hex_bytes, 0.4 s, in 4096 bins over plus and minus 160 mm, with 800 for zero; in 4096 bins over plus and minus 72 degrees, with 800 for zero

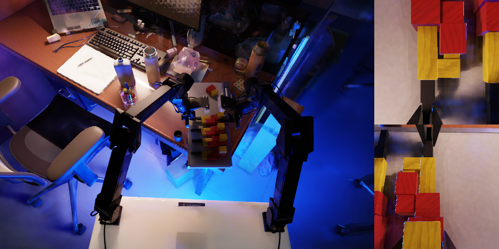R 159 835 540, -70 71 1, -1 -2 100, 28. L 41 841 539, 43 90 0, 2 -1 -100, 8. Camera 897, 1 86 51, 100 -1 0

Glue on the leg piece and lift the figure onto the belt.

7F57F87F9800800800D227EE7FC8148197E780FFFF
